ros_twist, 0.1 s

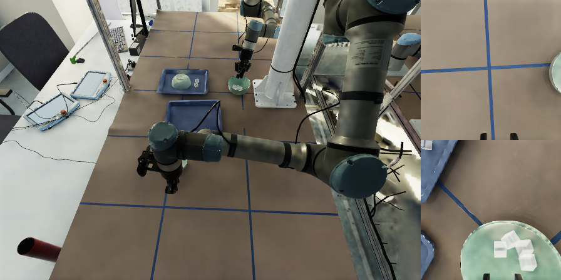R 232 -32 115, 21 33 -92, -73 -57 -38, 30. L 525 790 249, 3 0 -100, -6 -100 0, 29. Camera 382 1126 999, 2 -59 -81, -100 -3 0

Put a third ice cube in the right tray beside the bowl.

right_twist: {linear: {x: 0.000, y: -0.002, z: 0.003}, angular: {x: 0.00, y: 0.00, z: 0.00}}
right_gripper: {position: 0.030}
left_twist: {linear: {x: 0.000, y: 0.000, z: 0.000}, angular: {x: 0.00, y: 0.00, z: 0.00}}
left_gripper: {position: 0.030}
